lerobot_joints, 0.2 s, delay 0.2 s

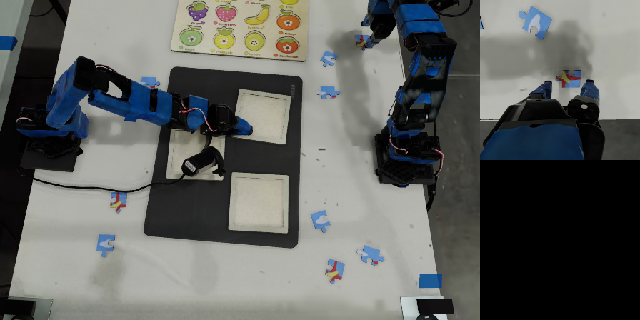R joints 85 33 -25 81 -1, 266 -283 39, 2 1 -100, 100 6 2, 46. L joints -7 41 9 -20 3, 36 -39 29, 9 -87 -48, -5 48 -88, 2. Camera -266 -31 681, 33 1 -94, 7 -100 2
{"right_j1.pos": 84.8, "right_j2.pos": 32.8, "right_j3.pos": -24.7, "right_j4.pos": 81.0, "right_j5.pos": -1.4, "right_grip.pos": 40, "left_j1.pos": -6.8, "left_j2.pos": 41.1, "left_j3.pos": 8.5, "left_j4.pos": -19.8, "left_j5.pos": 2.9, "left_grip.pos": 1}

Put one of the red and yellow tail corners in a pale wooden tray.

{"right_j1.pos": 85.2, "right_j2.pos": 33.6, "right_j3.pos": -21.7, "right_j4.pos": 77.3, "right_j5.pos": -1.6, "right_grip.pos": 39, "left_j1.pos": -6.7, "left_j2.pos": 42.3, "left_j3.pos": 9.9, "left_j4.pos": -18.9, "left_j5.pos": 2.8, "left_grip.pos": 1}
